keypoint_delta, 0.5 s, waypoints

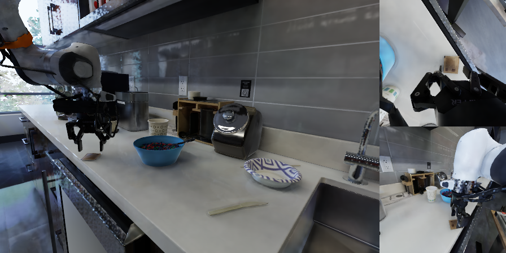R -341 233 629, -2 100 0, -99 -2 -15, 67. Camera 262, 1 21 98, 100 -3 0

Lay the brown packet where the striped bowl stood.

R498524497477498495535502505
